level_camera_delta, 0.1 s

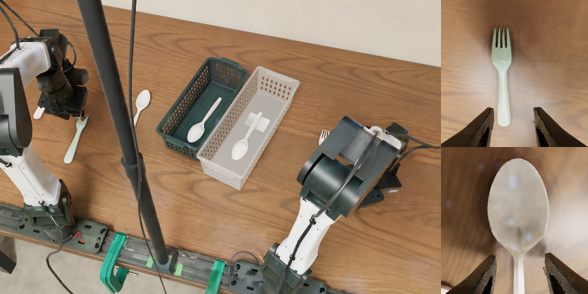R 317 960 465, 0 100 1, 28 1 -96, 43. L -366 888 662, 3 100 8, 99 -2 -14, 37. Camera 977, 0 84 54, 100 0 0

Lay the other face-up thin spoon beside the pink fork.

R497505501499499501499 L488508499494500503501
